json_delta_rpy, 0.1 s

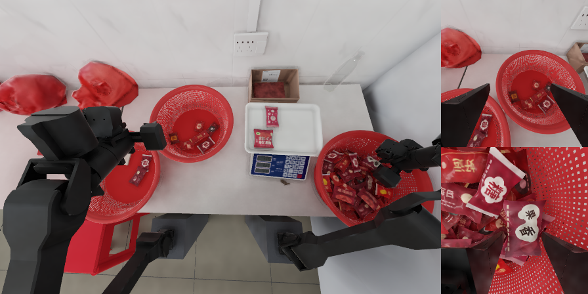R 284 -589 60, -1 -1 -100, 68 -73 0, 54. L 350 232 297, 77 1 -64, 2 -100 1, 86. Camera 183 -12 660, 28 5 -96, 2 -100 -5

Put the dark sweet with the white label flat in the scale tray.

{"right": {"position": {"x": 0.0, "y": -0.6, "z": -0.1}, "grip": 0.62}}
